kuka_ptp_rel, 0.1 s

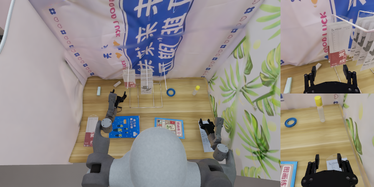R joints -51 23 23 -123 33 22 7, 321 -369 103, 83 4 -56, 1 -100 -5, 47. L joints 20 15 0 -119 -12 23 -2, 466 224 194, 95 -14 -27, -15 -99 -2, 71. Camera 35 54 1211, 39 2 -92, 5 -100 -1

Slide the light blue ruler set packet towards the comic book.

R: PTP_REL {A1 -0.93, A2 -0.43, A3 -0.09, A4 0.80, A5 -1.08, A6 -1.91, A7 0.10}
R: GRIP(46.0)
